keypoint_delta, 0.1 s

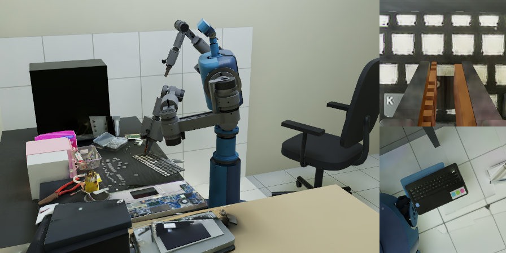R -140 560 2464, -36 93 -7, 5 9 99, 68. L -202 772 1791, -29 93 -24, -64 0 77, 7. Base. Camera 819, 0 34 94, 100 0 0

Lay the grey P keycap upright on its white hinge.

R500500500500500500500500500 L497512498504499497498499504 B500500500
